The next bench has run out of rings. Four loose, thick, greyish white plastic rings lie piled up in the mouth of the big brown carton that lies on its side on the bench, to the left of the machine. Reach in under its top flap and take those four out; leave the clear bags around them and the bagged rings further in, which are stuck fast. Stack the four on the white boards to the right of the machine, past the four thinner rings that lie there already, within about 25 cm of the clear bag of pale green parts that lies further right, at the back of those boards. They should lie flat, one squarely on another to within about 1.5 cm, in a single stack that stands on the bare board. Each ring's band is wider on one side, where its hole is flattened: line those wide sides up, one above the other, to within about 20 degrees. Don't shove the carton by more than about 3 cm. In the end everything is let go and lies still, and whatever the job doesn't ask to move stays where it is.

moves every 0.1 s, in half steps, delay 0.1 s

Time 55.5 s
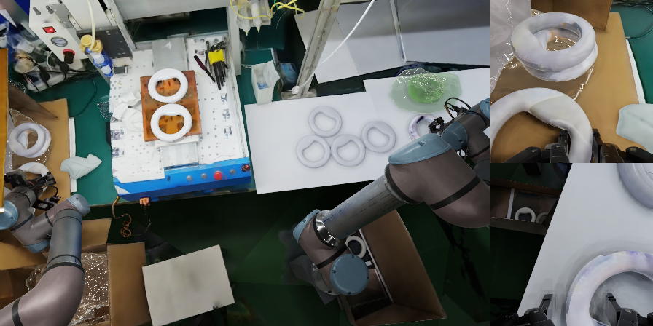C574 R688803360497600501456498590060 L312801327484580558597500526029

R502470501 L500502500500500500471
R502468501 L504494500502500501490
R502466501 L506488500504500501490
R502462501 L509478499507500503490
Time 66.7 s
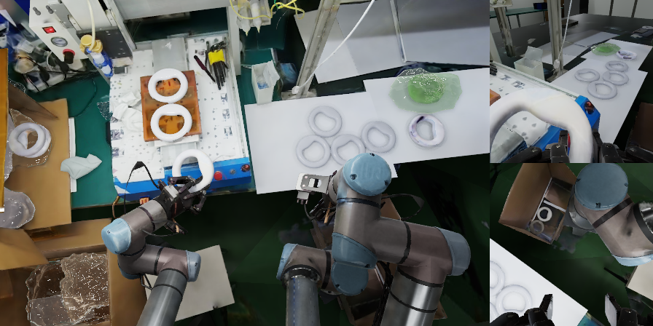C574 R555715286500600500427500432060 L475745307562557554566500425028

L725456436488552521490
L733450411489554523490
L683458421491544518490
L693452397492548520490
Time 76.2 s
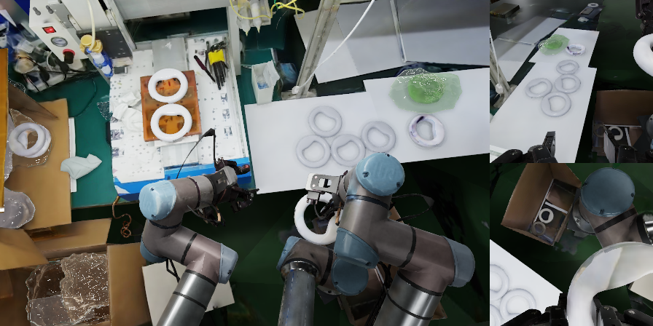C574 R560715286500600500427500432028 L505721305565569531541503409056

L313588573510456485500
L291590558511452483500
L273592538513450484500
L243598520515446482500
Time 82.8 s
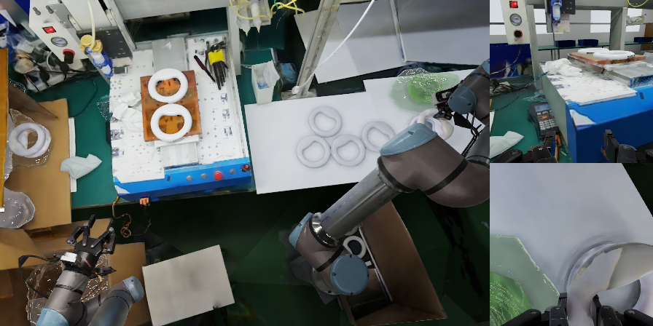C574 R689791386499600499459498409028 L390760283518535592598503480056

R496494500
R496494500
R496494500
R496494500
R496494500
R496494500
R497494501
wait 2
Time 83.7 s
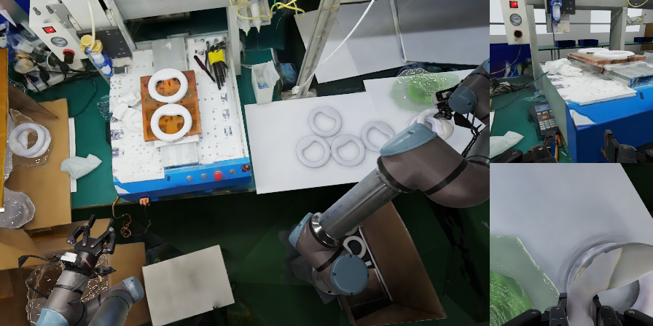C574 R689790386499600499459498409028 L390760283518535592598503480056

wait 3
L493502506
L475506527496496499500
L448514557494492498500
L414526593488484497500
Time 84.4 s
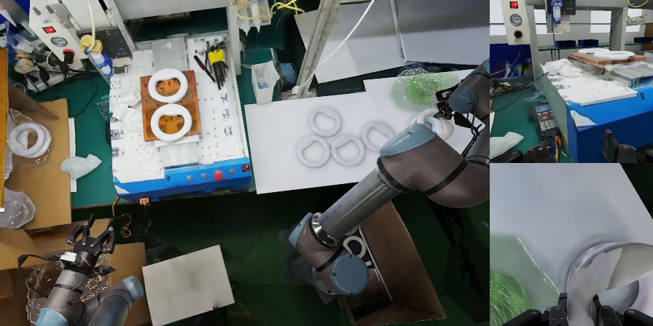C574 R689790386499600499459498409028 L389760284517535592598503480056

L381536627486478497500
L352546659483472495500
L328554682481468495500
L361544645484474496500
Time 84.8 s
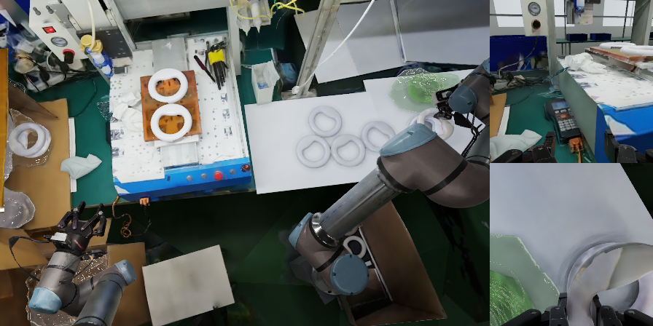C574 R689790386499600499459498409028 L376763297510540591599501489056

L350548654483472495500
L338552660481468495500
L319560676478464496500
L355548639482470497500
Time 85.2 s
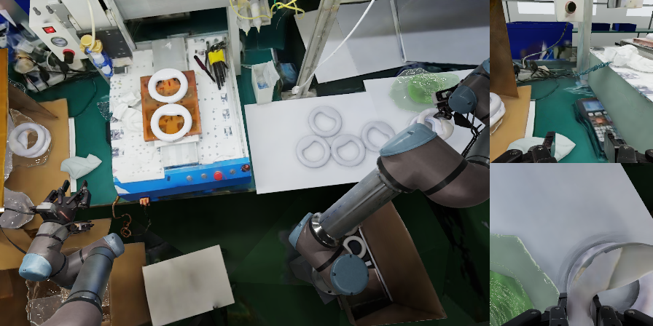C574 R689790386499600499459498409028 L358769317500546589600498501056

L350552641482468497500
L348552636482468497500
L341554637482466497500
L340554633481466499500
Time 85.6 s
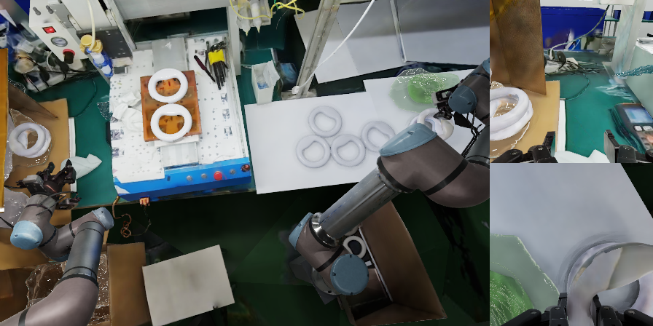C574 R689790386499600499459498409028 L338775335489553584599498515056

L352552620483466500500
L370546602485470500500
L396538579487476499500
L426530557489482500500
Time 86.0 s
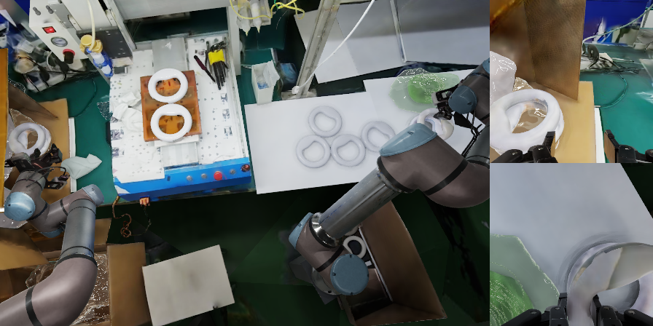C574 R689790386499600499459498409028 L322780348479558578596499527056

L452520535494488500500
L473514520496494500500
L487510510
L495508507
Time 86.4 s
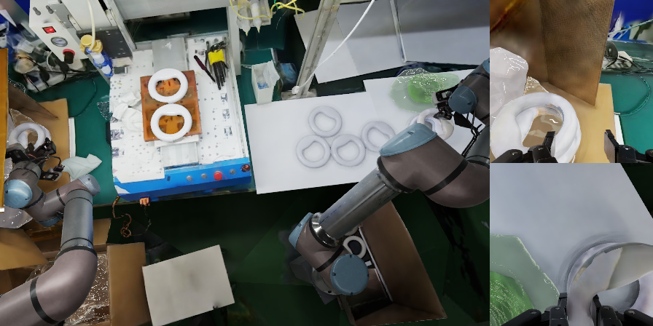C574 R689790386499600499459498409028 L313783355473561574594500534056

L499506504
L499506502
L499506502
L500506500
L500504500
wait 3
R500510500 L494506509499500497512
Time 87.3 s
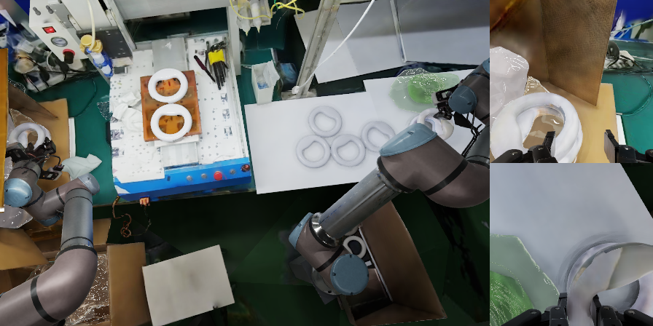C574 R689790386499600499459498409028 L313783355473561574594500534056

R500520500 L489508517499498497512
R500530500 L483512526497498497512
R498540499 L479512531497498497512
R498540499 L476514534
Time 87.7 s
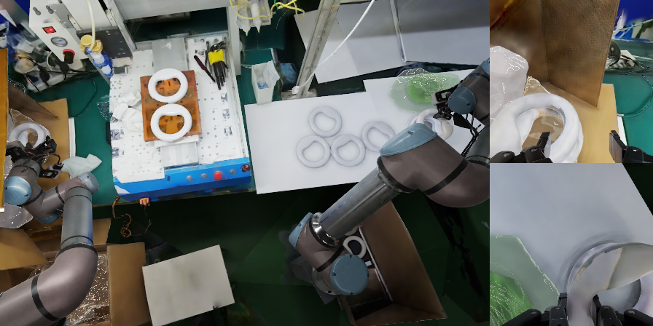C574 R689791386499600499459498409028 L312784356473562574594500534066

R498538499 L476514534497498497500
R500532500 L476516534495498496500
R500528500 L474518533493498495500
R500520500 L478522530491500494500
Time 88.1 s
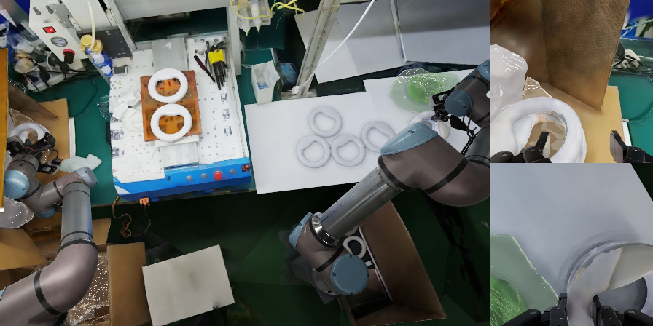C574 R689795386499600499459498409028 L309786361473564573594499535068

R498514499 L481526527489500496500
R498510499500502500533 L485528522487500495500
R498506499500502500533 L489530517487500495500
R498506499500502500533 L490530513485500494500
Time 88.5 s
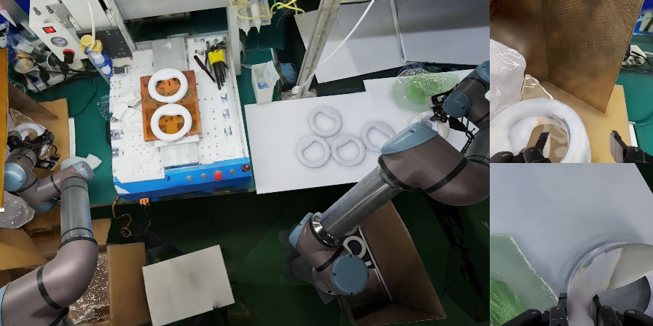C574 R689797386499600499459498409028 L307788365475567570594499535068

R498504499500500500533 L493530512485500494500
R500504500500500500530 L495530513485500494500
R500504500500500500513 L495530513485500494500
R500496500 L497526512487500495460
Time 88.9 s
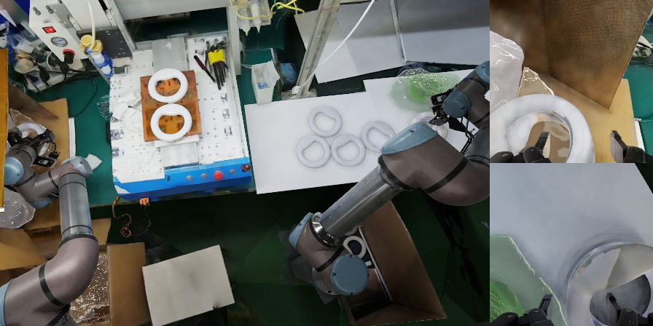C574 R689797386499600499458498409061 L306792366476572565594499535068

R500488500 L498522510489500496460
R500478500 L500516506493500497460
R500470500 L500510504
R500462500 L499506502498500499460
